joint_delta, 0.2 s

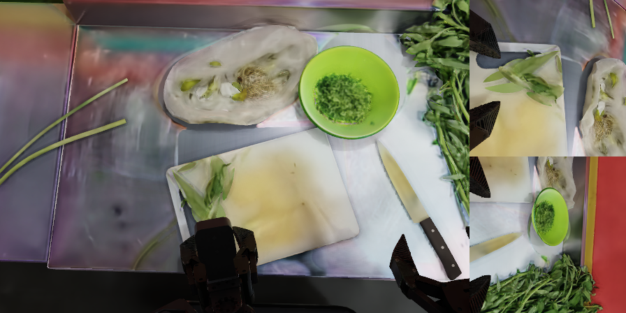R joints 58 -10 -2 -145 -7 25 2, 283 -219 141, 83 12 -54, 14 -99 0, 95. L joints 28 17 -31 -130 42 36 64, 269 105 48, 59 13 -79, 21 -98 -1, 58. Camera 172 71 890, 27 1 -96, 3 -100 0

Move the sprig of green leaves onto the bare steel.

L498500499502501499499501
